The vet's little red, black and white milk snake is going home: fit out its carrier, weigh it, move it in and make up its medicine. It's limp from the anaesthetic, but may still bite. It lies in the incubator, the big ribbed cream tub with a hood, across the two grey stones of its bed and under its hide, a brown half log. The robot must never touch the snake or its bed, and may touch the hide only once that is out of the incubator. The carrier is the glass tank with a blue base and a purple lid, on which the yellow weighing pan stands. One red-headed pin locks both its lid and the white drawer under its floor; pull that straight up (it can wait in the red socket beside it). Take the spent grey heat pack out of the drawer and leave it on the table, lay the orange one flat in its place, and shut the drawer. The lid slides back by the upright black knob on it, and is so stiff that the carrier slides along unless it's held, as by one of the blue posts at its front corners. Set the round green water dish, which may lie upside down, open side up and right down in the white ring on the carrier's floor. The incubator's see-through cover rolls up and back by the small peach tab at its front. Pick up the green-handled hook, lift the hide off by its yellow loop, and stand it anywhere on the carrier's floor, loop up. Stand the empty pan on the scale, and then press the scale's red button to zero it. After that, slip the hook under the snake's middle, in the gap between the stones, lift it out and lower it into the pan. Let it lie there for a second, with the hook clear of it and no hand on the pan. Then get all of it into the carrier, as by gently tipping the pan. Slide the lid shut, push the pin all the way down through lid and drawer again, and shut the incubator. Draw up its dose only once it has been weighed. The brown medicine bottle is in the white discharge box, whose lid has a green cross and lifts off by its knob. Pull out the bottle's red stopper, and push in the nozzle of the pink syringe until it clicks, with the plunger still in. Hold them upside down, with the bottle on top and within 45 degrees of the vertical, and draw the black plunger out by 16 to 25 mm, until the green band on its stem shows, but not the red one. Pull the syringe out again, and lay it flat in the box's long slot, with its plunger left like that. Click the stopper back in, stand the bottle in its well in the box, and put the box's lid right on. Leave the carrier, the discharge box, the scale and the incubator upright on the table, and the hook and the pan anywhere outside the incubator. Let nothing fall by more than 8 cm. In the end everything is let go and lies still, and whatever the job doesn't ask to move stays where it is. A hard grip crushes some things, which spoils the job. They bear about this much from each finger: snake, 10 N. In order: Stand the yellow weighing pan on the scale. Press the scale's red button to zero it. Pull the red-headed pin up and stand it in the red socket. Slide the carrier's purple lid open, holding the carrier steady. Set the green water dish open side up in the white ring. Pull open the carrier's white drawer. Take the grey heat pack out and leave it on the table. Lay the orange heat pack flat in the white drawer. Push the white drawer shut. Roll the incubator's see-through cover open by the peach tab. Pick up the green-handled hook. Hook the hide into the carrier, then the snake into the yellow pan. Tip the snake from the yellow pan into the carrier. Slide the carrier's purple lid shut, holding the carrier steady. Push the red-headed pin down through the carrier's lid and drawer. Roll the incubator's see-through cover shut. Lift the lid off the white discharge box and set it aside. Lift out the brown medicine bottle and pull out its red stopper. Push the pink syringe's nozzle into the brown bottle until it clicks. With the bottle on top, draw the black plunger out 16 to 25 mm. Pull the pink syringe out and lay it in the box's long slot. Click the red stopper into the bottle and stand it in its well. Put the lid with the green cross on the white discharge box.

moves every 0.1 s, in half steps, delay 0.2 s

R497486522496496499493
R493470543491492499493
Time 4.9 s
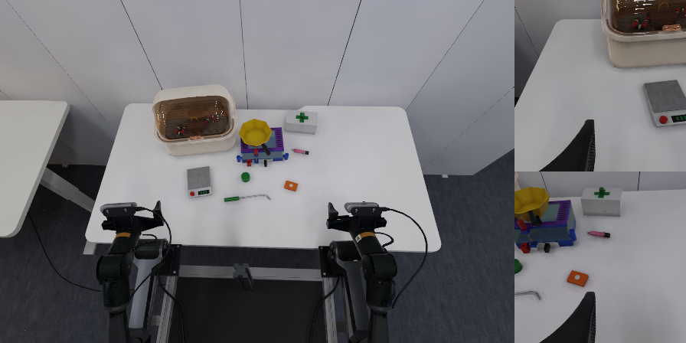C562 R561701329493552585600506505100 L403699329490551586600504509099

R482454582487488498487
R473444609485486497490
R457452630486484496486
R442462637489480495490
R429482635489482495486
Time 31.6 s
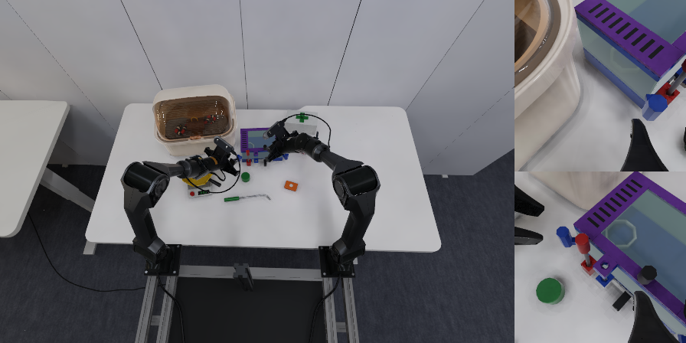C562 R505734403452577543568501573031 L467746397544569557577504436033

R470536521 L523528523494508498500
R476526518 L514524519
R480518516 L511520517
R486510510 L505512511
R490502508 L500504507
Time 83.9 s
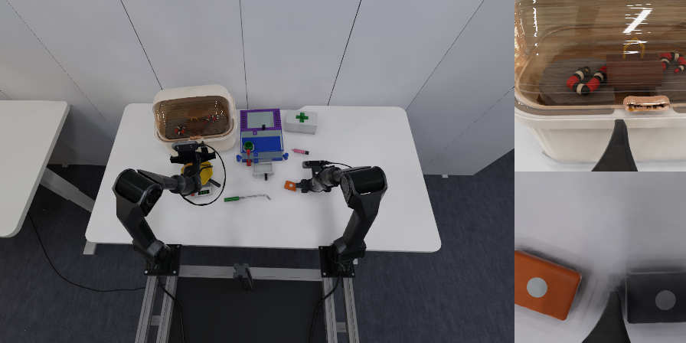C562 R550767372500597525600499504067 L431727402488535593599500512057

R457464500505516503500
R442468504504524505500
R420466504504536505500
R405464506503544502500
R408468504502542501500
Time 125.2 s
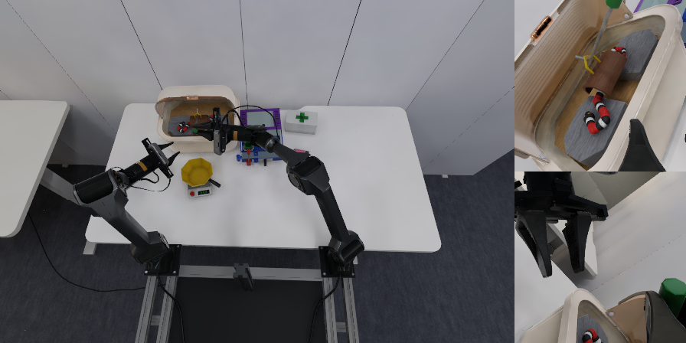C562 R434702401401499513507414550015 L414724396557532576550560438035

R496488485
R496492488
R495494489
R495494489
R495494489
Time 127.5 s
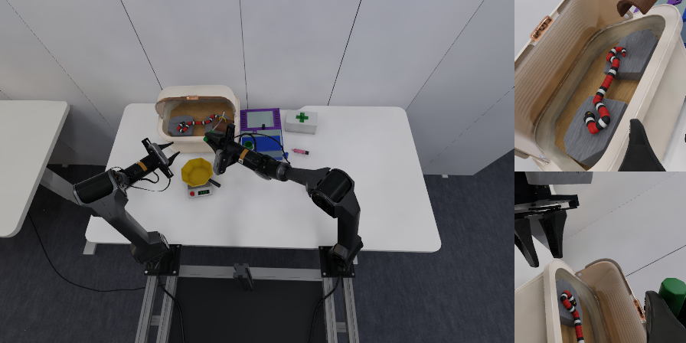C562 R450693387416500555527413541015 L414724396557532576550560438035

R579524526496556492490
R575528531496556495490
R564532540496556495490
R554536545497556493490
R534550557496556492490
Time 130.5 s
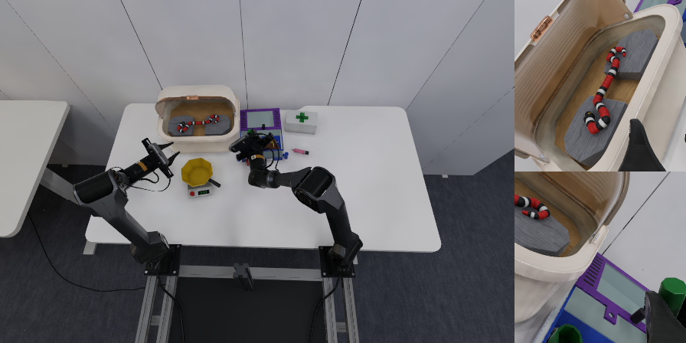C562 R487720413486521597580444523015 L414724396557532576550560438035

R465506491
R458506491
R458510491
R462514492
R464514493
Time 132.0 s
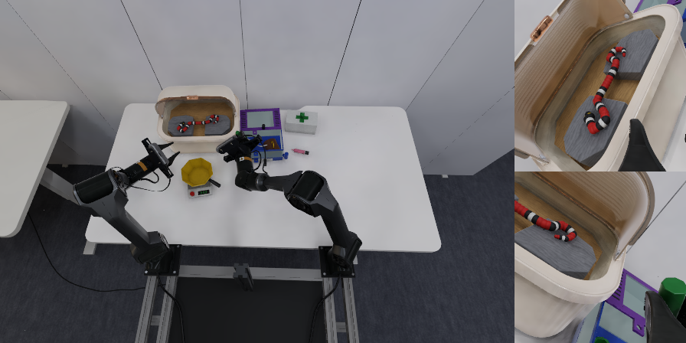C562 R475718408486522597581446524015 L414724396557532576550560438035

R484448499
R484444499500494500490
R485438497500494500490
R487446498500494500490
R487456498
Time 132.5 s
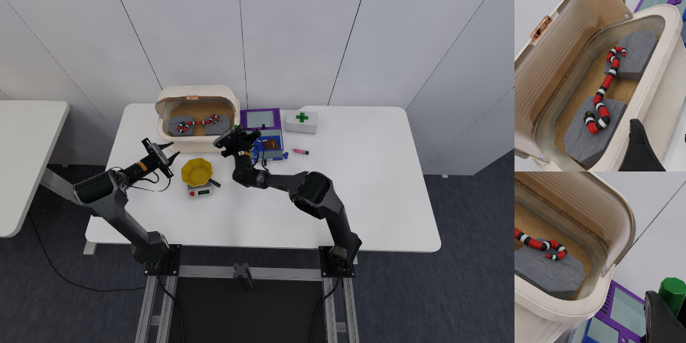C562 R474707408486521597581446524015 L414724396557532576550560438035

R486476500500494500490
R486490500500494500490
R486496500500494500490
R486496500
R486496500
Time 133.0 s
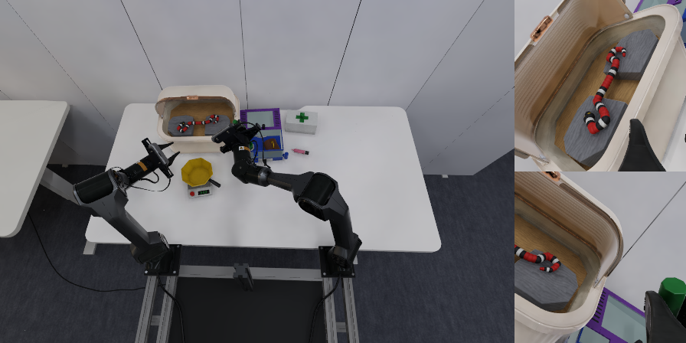C562 R474702408486522597581446524015 L414724396557532576550560438035

R486496500500494500490
R490496501
R493498500
R497498501
hold
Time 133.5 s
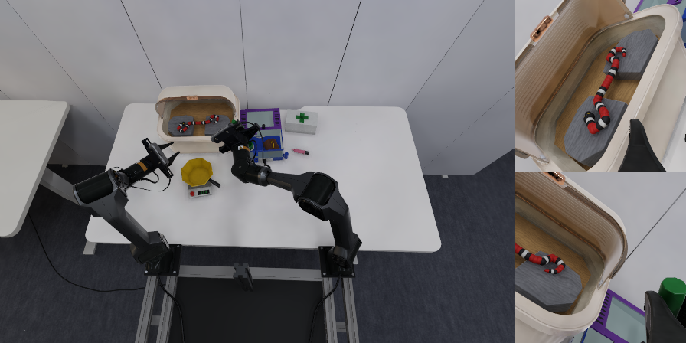C562 R473702408484522596581447526015 L414724396557532576550560438035

hold
hold
hold
hold
R485482504504482501490
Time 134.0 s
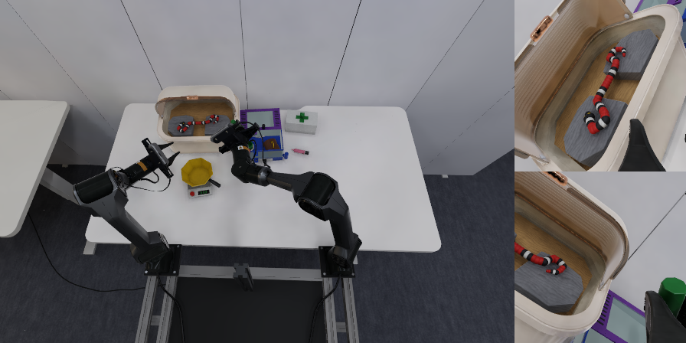C562 R473701408483522596580447526015 L414724396557532576550560438035

R470466509506464502490
R458458506507448504490
R456460502507442504490
R458476494504446505490
R462488489503454502490
R467496488501460503490
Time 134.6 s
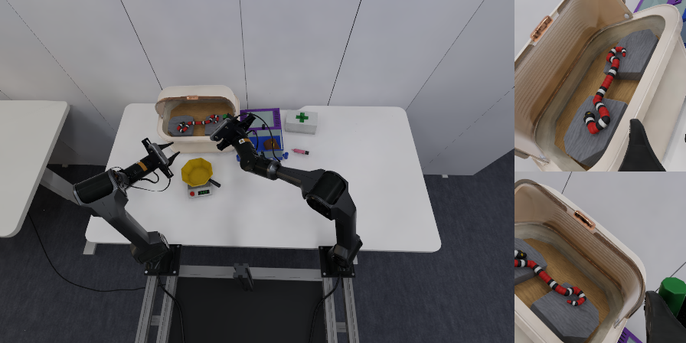C562 R465693409456516588571447546015 L414724396557532576550560438035

R468498486501464503490
R473500487499466504490
R474500488501468506490
R473500489501468506490
R472502491501468506490
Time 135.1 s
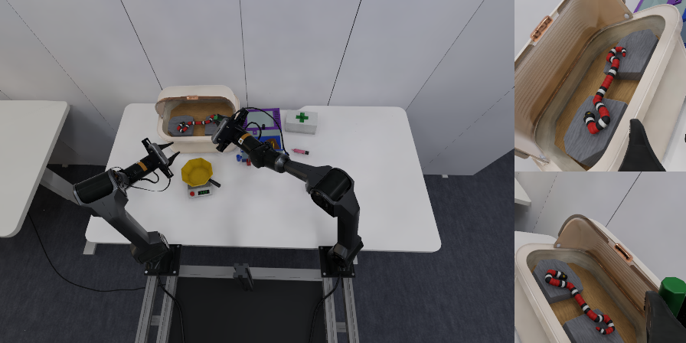C562 R456691405430514570554446564015 L414724396557532576550560438035

R468510491501464506490
R463514487501460506490
R455518485500452507490
R450520481500446507490
R446528481500438507490
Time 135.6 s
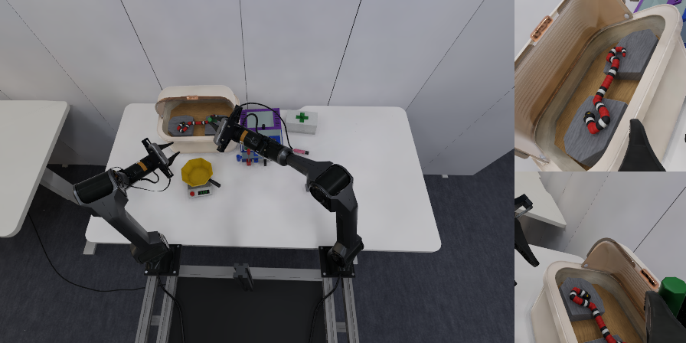C562 R450691403415510551537444574015 L414724396557532576550560438035

R443534481500434507490
R444542487499438504490
R449546490499442504490
R466546494496458502490
R480544494493472503490
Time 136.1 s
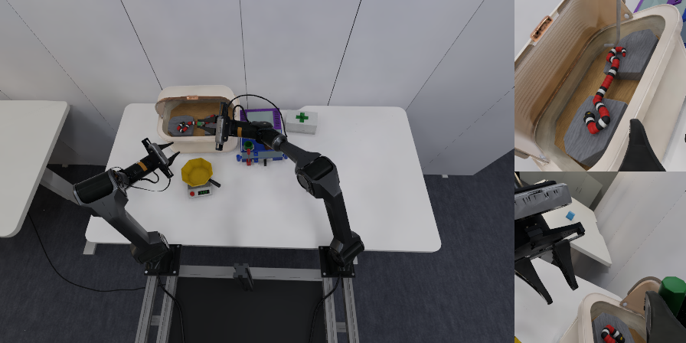C562 R438696402401505513507441581015 L414724396557532576550560438035

R492542497493486503490
R499540502493494503490
R502540504495498504490
R504540505
R504540505495500504490
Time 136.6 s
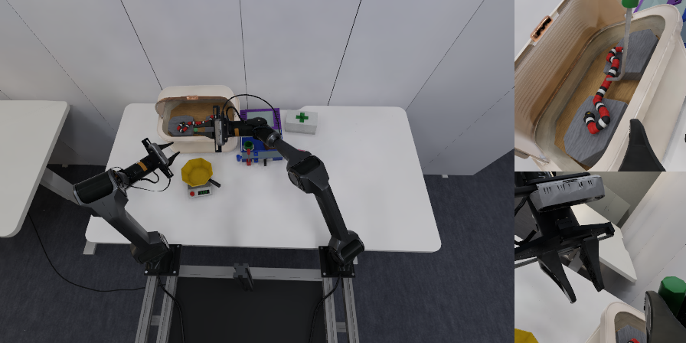C562 R435703401400506501497441581015 L414724396557532576550560438035

R504544505493500503490
R503538507492500504490
R504534505492500504490
R504524505492500504490
R504516505492500504490
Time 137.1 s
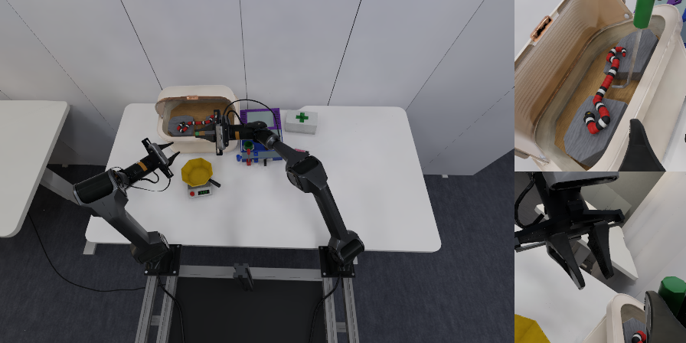C562 R435709401400506500497439579015 L414724396557532576550560438035

R505510503492500504490
R505508503492500504490
R505508503492500504490
R504508505491500503490
R504508505492502504490
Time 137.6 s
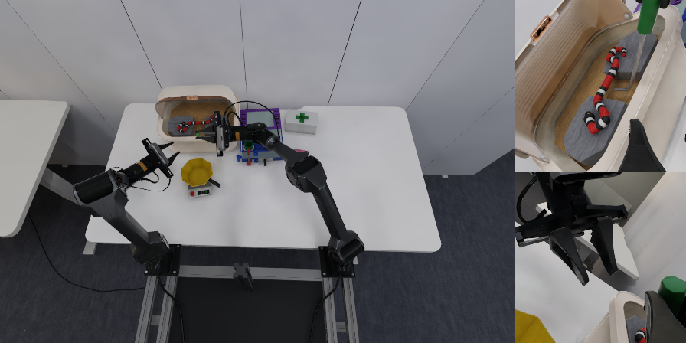C562 R435710401400505500497439580015 L414724396557532576550560438035

R503506502493502503490
hold
hold
hold
hold
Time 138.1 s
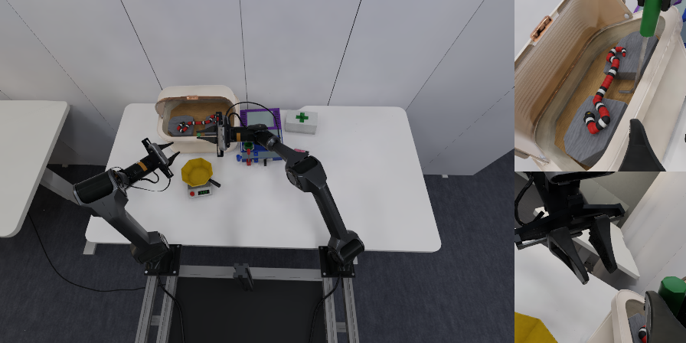C562 R436711401400504501499443582015 L414724396557532576550560438035

R496498502503502499490 L496516481497504505500
R493500507503506499490 L495530461492508512500
R489500509503508499490 L493548435489514519500
R487500513503512499490 L492558422488518526500
R482502512503512499490 L492554430489518524500
R482502512503512499490 L494544441488516521500
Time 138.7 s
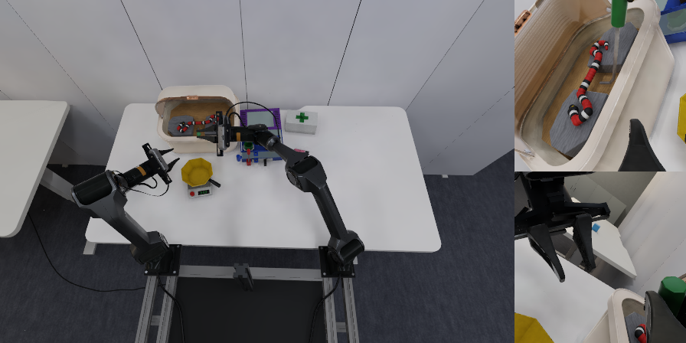C562 R436711403400503503501442582015 L413729389558538572544560433035

R482502512503512499490 L495530461493510514500
R483504515503514499490 L496520473496506509500
R483504515503514499490 L497510486498504506500
R483506515503514499490 L498506492
R485508512501512498490 L498504496
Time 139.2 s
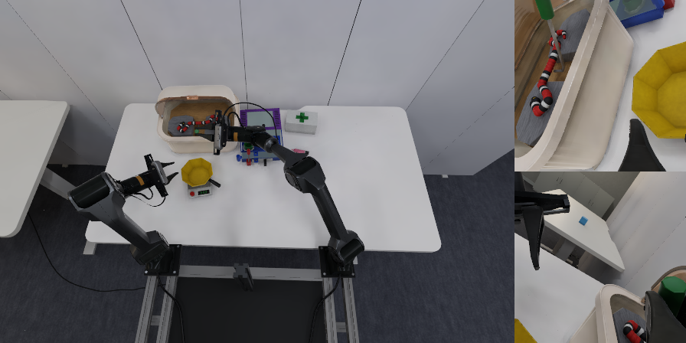C562 R434711406401502511508440580015 L412735379560548565532560426035

R485508512501512498490
R487510501507508497490
R488512492511504498490
R491516484518502498490
R492514480521502497490
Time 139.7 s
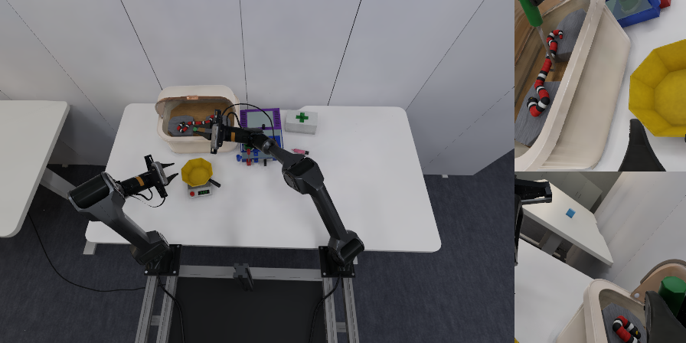C562 R432711408402502518514439578015 L412736379560548564531560426035

R492512476523500498490
R490504472524498499490
R491496470525498502490
R491492470525498502490
R491492470525498502490
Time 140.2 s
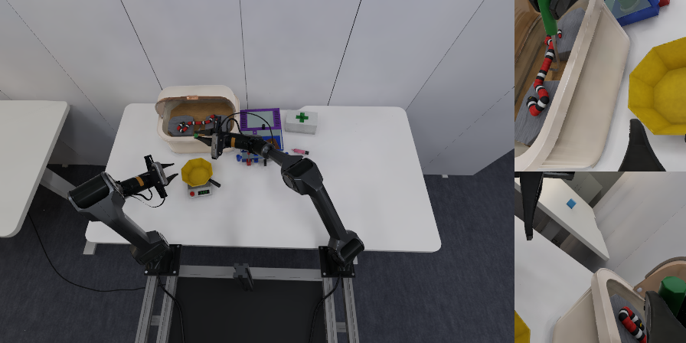C562 R432717406402502520513428569015 L412736379559549564530560426035

R491492470525498502490
R492492473523498501490
R491490474521498502490
R491484477516498501490
R492478480512498503490
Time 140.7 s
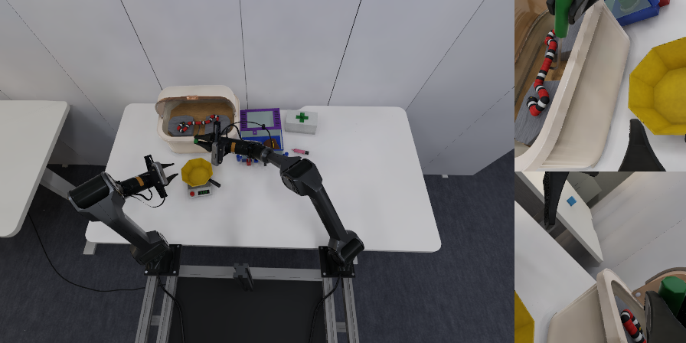C562 R432720402402500520512419557015 L412736379559549564530560426035

R493462478511498502490
R494448477512498503490
R493436474513496502490
R493432474516498501490
R493432474514498500490
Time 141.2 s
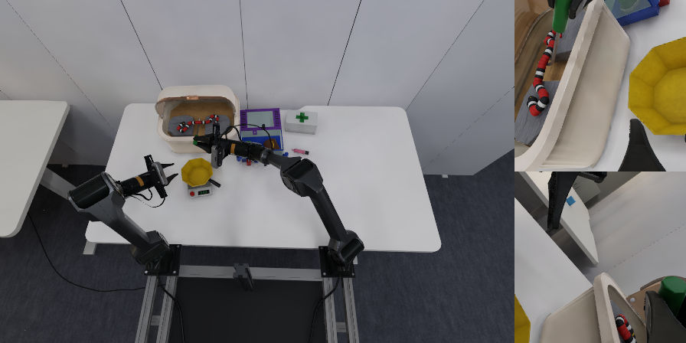C562 R432716399402498520512415551015 L412736379559549564530560426035

R493438474514498497490
R493438471511498498490
R494436469511498498490
R493434467508498498490
R494432465507498497490
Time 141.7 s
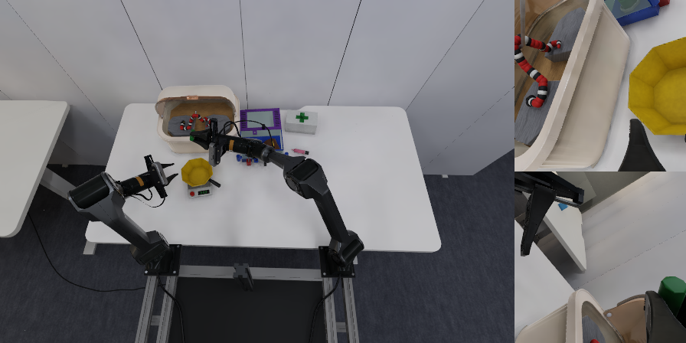C562 R431704396402496520513412545015 L412736379559549564530560426035

R493430464
R494430462
R494432462
R494432462
R496432463
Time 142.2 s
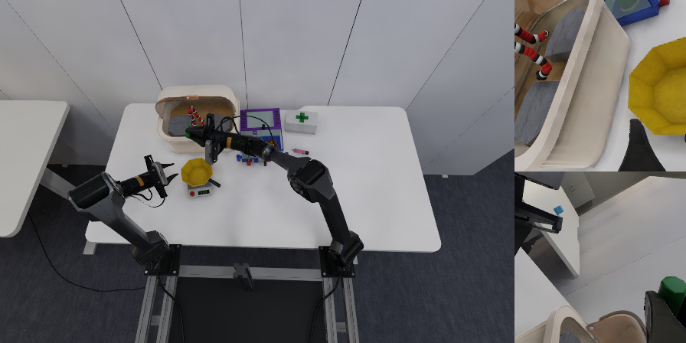C562 R431693392402496520512411543015 L412736379559549564530560426035

R496432463
R497444469
R498454474
R497470483
R498480489
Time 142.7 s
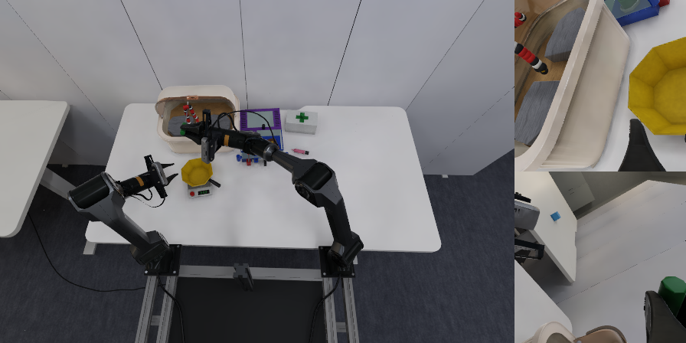C562 R430682387402496519512411543015 L412736379559549564530560426035

R497484491
R497482491
R497482491
R497482491
R497482491
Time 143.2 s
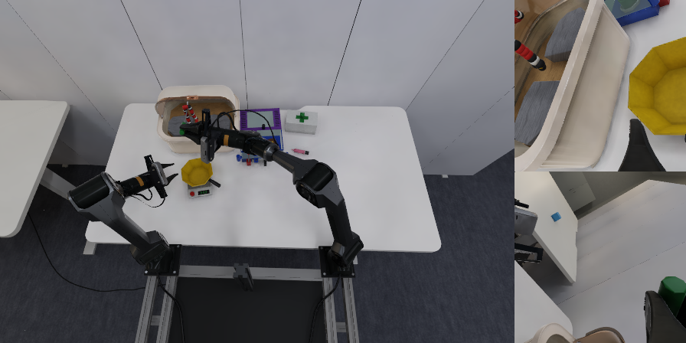C562 R430682386402497519511411544015 L412736379559549564530560426035

R499486494
R499492497
hold
hold
hold
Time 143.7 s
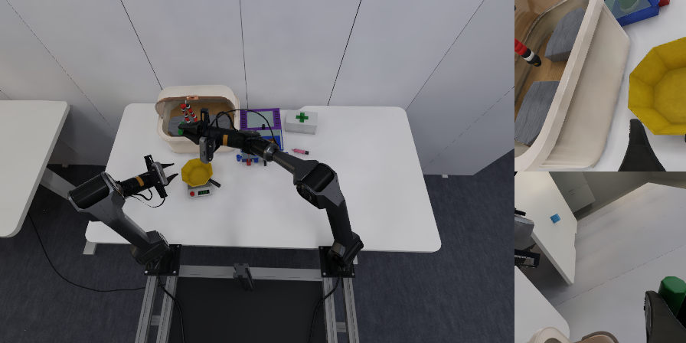C562 R430679385402497519511410542015 L412736379559549564530560426035

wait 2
R504496476500498500490
R508494455499496497490
R513494434501492496490
R515494426502490494490
R521504425500490493490
R524514425501488491490
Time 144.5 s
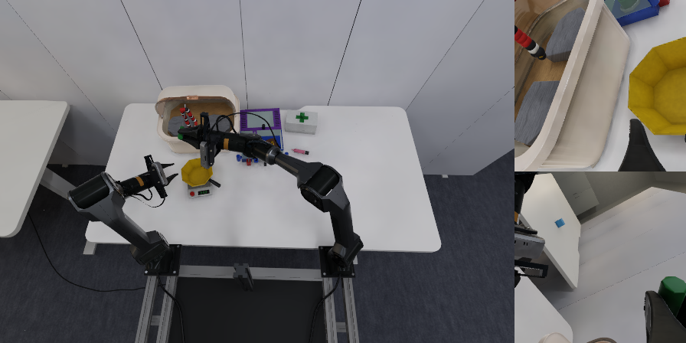C562 R431678378401498516509410542015 L412736379559549564530560426035

R524530427502486489490
R523540429502484489490
R517548432501484491490
R513552434501484491490
R507556435502486494490
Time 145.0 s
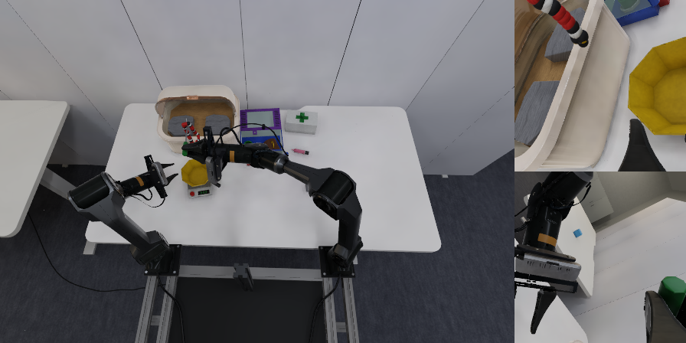C562 R436681363400505508499410543015 L412736379559549564530560426035

R504556436501486496490
R500558442501488496490
R497558447498492496490
R496556459497494498490
R497556469496496499490
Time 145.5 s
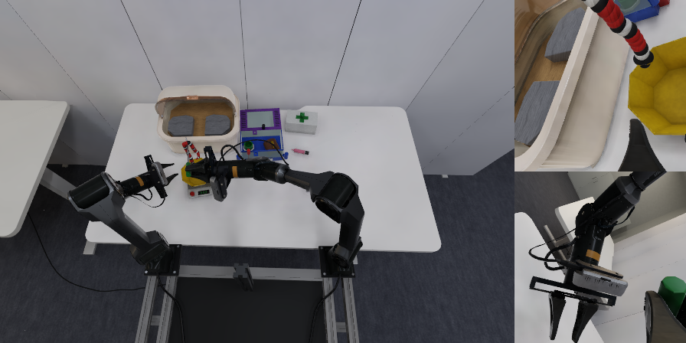C562 R437691351401510500491409541015 L412736379559549564530560426035

R496560481
R496566488496498499490
R498570496493498500490
R498570499493498500490
R501568503493500500490
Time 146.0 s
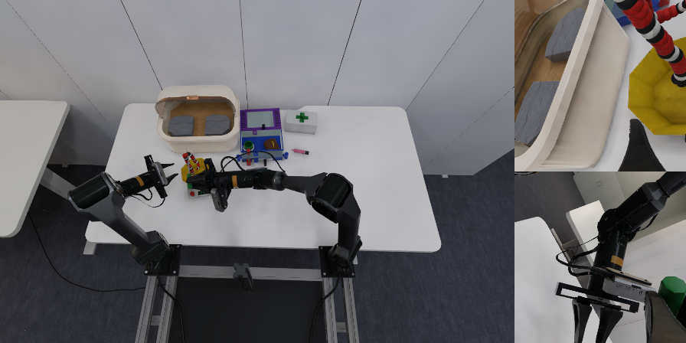C562 R436702346401511498489409541015 L412736379559549564530560426035

R502568508493500500490
R503562514491502499490
R502556518489502498490
R503550521488502499490
R502546523487502498490
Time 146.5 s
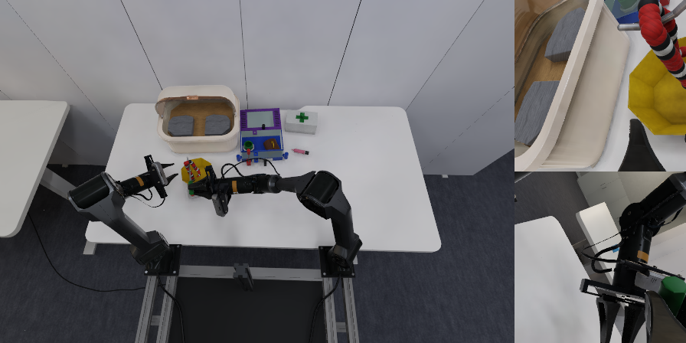C562 R436711346401512496488411543015 L412736379559549564530560426035

R499542523487500498490
R498538525487500498490
R497538522486500500490
R498540521487500498490
R498542521487500498490
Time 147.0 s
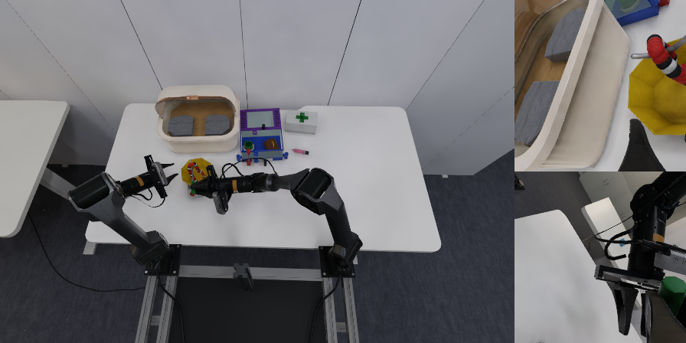C562 R435719350401514497487414549015 L412736379559549564530560426035

R498542521485498497490
R499542519485498497490
R499542519485498497490
R499538519483500496490
R501534520481500497490
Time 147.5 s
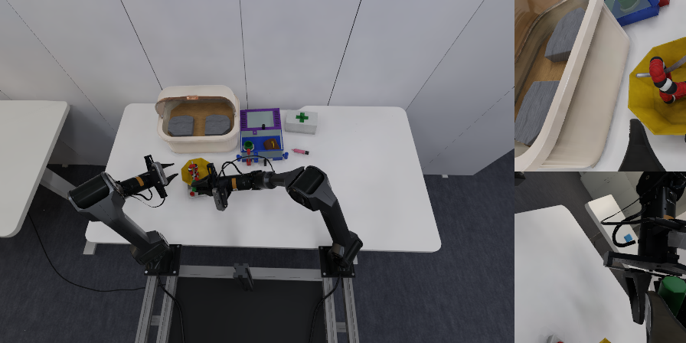C562 R434725354401515496485418555015 L412736379559549564530560426035

R500524522479500496490
R501518524474498495490
R501514524473498494490
R501514524472500491490
R502516526472500488490
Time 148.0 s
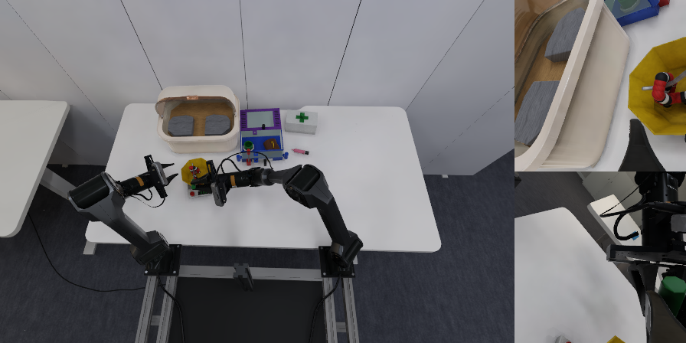C562 R432726358401515493484425565015 L412736379559549564530560426035

R502518526472500488490
R504518515475500491490
R506518506479502491490
R508516491479500491490
R509512482479500491490
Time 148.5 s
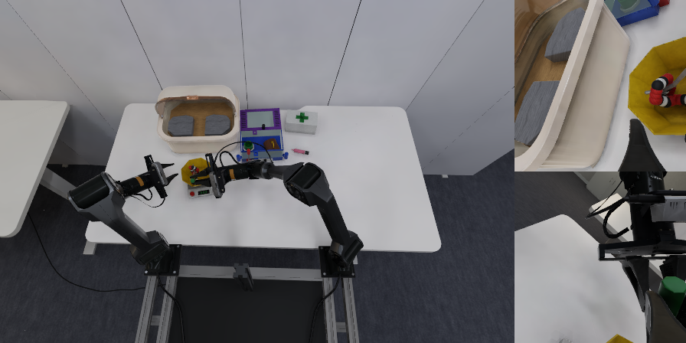C562 R432724361402518491481436574015 L412736379559549564530560426035

R511504473478500493490
R511502469478500493490
R510502471483498493490
R508502477487500494490
R508492484492500494490
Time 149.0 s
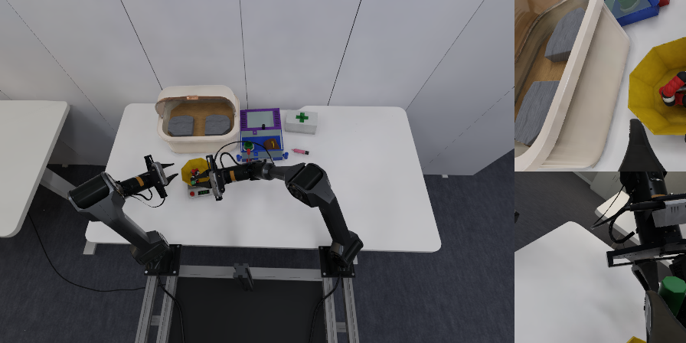C562 R433723358403520488479446582015 L412736379559549564530560426035

R507484486493500496490
R507472486495500497490
R507466486
R507462486
R507460486
